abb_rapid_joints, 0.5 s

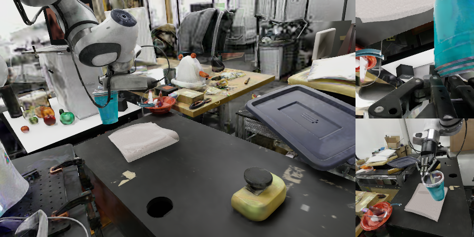R joints -87 43 92 -153 -4 154 -72, 406 210 217, -3 66 -75, -98 13 15, 8. Camera 224 -651 477, 41 81 -43, 87 -49 -9
MoveAbsJ [-86.8,42.9,92.1,-153.4,-4.0,154.2,-72.1], vmax, fine, tool0;
g_MoveTo 7.6;

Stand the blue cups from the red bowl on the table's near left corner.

MoveAbsJ [-99.6,53.6,86.1,-159.6,-9.9,145.2,-88.7], vmax, fine, tool0;
g_MoveTo 0.0;
